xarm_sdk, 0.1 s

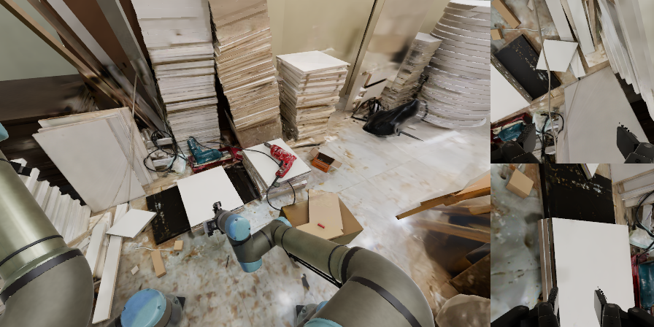R 365 133 196, 55 40 -73, 69 28 67, 44. L 265 685 562, 46 -2 -89, 1 100 -2, 88. Camera -73 -12 987, 70 2 -71, 5 -100 2
right.set_servo_cartesian([364.5, 132.6, 195.6, 137.6, -6.7, 118.6])
right.set_gripper_position(431)
left.set_servo_cartesian([265.1, 684.6, 562.0, -178.8, 27.3, 179.8])
left.set_gripper_position(850)

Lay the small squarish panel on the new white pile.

right.set_servo_cartesian([361.0, 208.1, 173.0, 131.8, -3.5, 127.6])
right.set_gripper_position(499)
